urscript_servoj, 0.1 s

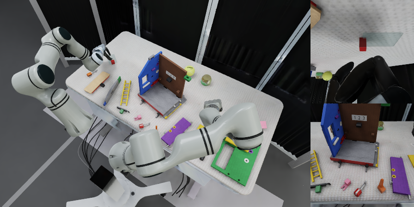R joints 56 -56 9 -104 -11 28 -77, 420 -287 97, -27 -6 -96, 86 43 -27, 38, tips -18 94 114, -33 126 135, -29 87 77, -41 86 60, -60 81 54. L joints -53 -80 -8 -73 -19 60 18, 496 445 63, 59 -42 -69, 58 81 0, 34, tips 18 93 114, 42 120 139, 36 84 80, 48 85 63, 64 81 53. Camera -136 -338 976, 46 31 -83, 57 -82 0
servoj([0.9823, -0.9688, 0.1590, -1.8194, -0.1840, 0.4945, -1.3462]) # right
rq_move(162) # right
set_thumb([-0.018, 0.094, 0.114]) # right
set_index([-0.033, 0.126, 0.135]) # right
set_middle([-0.029, 0.087, 0.077]) # right
set_ring([-0.041, 0.086, 0.060]) # right
set_little([-0.060, 0.081, 0.054]) # right
servoj([-0.9282, -1.4022, -0.1330, -1.2777, -0.3264, 1.0395, 0.3078]) # left
rq_move(171) # left
set_thumb([0.018, 0.093, 0.114]) # left
set_index([0.042, 0.120, 0.139]) # left
set_middle([0.036, 0.084, 0.080]) # left
set_ring([0.048, 0.085, 0.063]) # left
set_little([0.064, 0.081, 0.053]) # left

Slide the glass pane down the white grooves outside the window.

rq_move(151) # right
set_thumb([-0.017, 0.094, 0.114]) # right
set_index([-0.033, 0.125, 0.135]) # right
servoj([-0.9198, -1.4292, -0.1481, -1.2423, -0.3274, 1.0397, 0.3298]) # left
set_thumb([0.017, 0.093, 0.113]) # left
